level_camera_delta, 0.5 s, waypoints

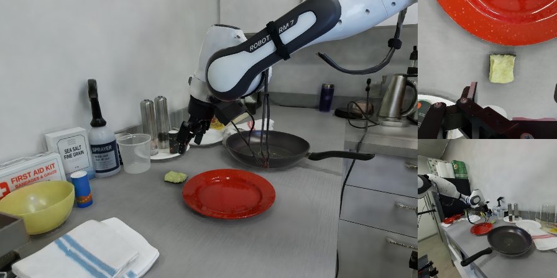R -62 264 677, -30 94 16, -44 1 -90, 84. Camera 387, -1 33 94, 100 2 0

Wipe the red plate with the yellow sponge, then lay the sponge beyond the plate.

R501500501500500500501
